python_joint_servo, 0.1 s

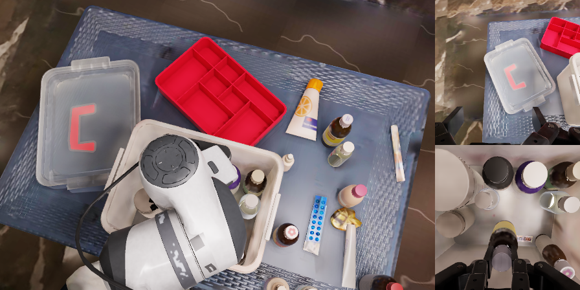R joints 24 2 18 -128 0 128 36, 391 -1 197, -2 -1 -100, 9 -100 1, 26. L joints 4 -65 6 -161 2 126 9, 351 401 397, 50 -1 -86, -3 -100 -1, 88. Camera 297 -89 999, 29 9 -95, 31 -95 0
right.servo_j([0.417, 0.035, 0.311, -2.230, -0.006, 2.242, 0.629])
right.gripper.move(0.026)
left.servo_j([0.070, -1.132, 0.112, -2.812, 0.032, 2.201, 0.151])
left.gripper.move(0.088)

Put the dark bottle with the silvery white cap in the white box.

right.servo_j([0.420, 0.089, 0.312, -2.292, -0.034, 2.375, 0.654])
right.gripper.move(0.000)
